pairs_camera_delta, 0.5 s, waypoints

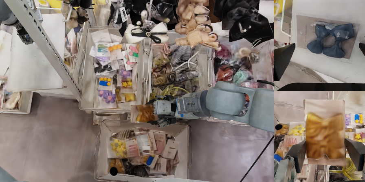R 39 77 872, -64 17 75, -9 -98 15, 60. L -400 -235 951, -7 -1 100, 27 96 3, 96. Camera 1082, 0 -34 -94

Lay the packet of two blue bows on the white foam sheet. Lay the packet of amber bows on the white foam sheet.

R: position x=+0 y=+0 z=+0 rotation rx=+0.1 ry=+0.0 rz=+0.0 grip=-41 | L: position x=-1 y=+30 z=-43 rotation rx=+5.3 ry=+2.6 rz=+4.9 grip=-50
